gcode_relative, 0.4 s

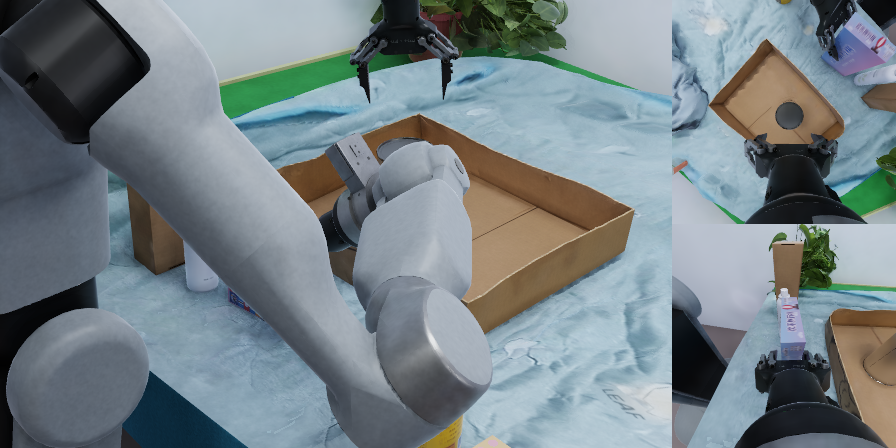R 345 26 91, -12 76 -64, 99 15 0, 53. L 616 73 225, 12 1 -99, -72 69 -8, 102. Camera -332 -904 809, 56 66 -50, 77 -64 0

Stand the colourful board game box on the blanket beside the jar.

T1 G91 G1 X1.2 Y-0.5 Z4.7 A0.0 B-0.2 C0.0 S0.0
T2 G91 G1 X0.0 Y0.0 Z0.0 A0.0 B0.0 C0.0 S101.7
